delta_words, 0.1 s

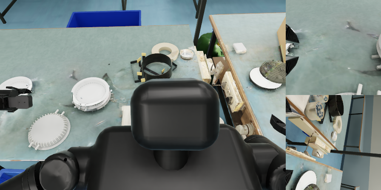R 478 625 422, -37 28 88, 91 -4 40, 94. L -544 698 568, 5 70 71, -3 71 -70, 25. Camera 769, -2 78 63, 100 3 0

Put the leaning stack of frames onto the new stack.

L left 97 down 21 near 14 ccw 13 tipleft 1 open 1
